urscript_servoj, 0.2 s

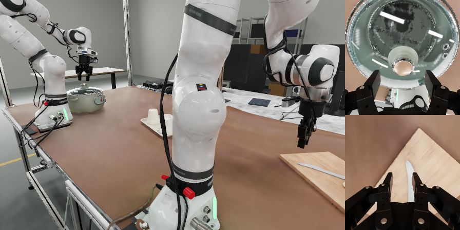R joints -46 8 27 -136 -6 143 -102, 476 -685 115, -1 0 -100, 100 -4 -1, 38. L joints 0 -40 28 -159 18 109 -9, 235 665 224, -20 -9 -98, 36 -93 1, 70. Camera -379 -819 469, 68 66 -33, 70 -72 0
servoj([-0.8003, 0.1325, 0.4634, -2.3819, -0.0986, 2.4877, -1.7802]) # right
rq_move(146) # right
servoj([-0.0012, -0.7038, 0.4857, -2.7832, 0.3188, 1.8994, -0.1524]) # left
rq_move(52) # left

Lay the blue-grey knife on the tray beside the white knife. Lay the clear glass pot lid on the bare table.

servoj([-0.8269, 0.2353, 0.4240, -2.2690, -0.1546, 2.4684, -1.8629]) # right
rq_move(51) # left
